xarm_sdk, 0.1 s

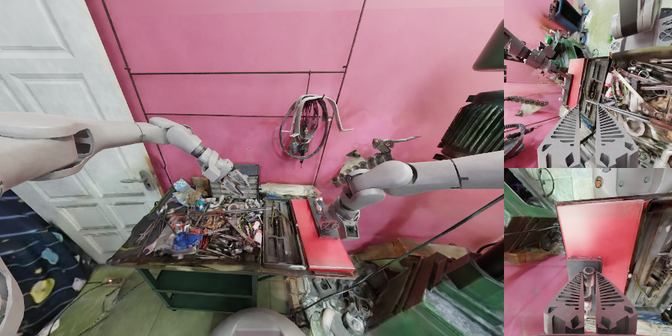R 470 -311 91, 34 -9 -94, 10 99 -6, 25. L 535 61 247, -3 -67 -74, -15 73 -66, 37. Base. Camera 46 24 649, 86 1 -50, 1 -100 0
right.set_servo_cartesian([469.6, -311.1, 90.9, -176.4, 20.3, 175.7])
right.set_gripper_position(180)
left.set_servo_cartesian([535.0, 61.0, 247.2, -138.2, -7.0, -174.5])
left.set_gripper_position(264)
base.move(0.0, 0.0, 0.0)

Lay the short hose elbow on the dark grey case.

right.set_servo_cartesian([467.7, -312.3, 89.3, -176.4, 20.0, 175.6])
right.set_gripper_position(274)
left.set_servo_cartesian([534.9, 60.9, 247.1, -138.2, -7.0, -174.6])
left.set_gripper_position(269)
base.move(-0.2, 0.3, 0.0)
